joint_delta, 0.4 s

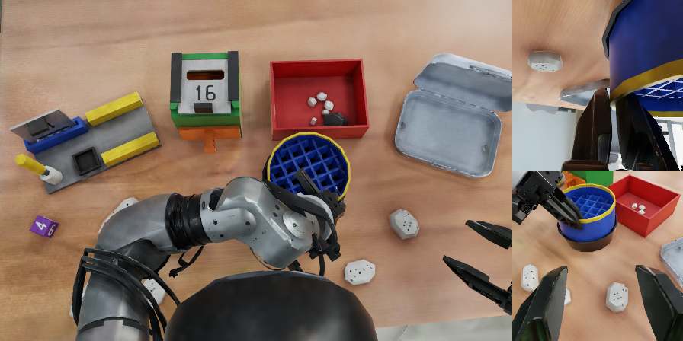R joints 45 -49 -44 -23 53 3 69, 147 -237 157, 59 70 -40, 73 -68 -9, 49. L joints -71 19 -57 -14 72 -59 -64, 220 -103 83, 36 -52 -78, 83 56 1, 6. Camera 113 16 689, 25 -1 -97, -4 -100 0

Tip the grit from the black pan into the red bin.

R500500500500500500500501 L508499490502523502510494
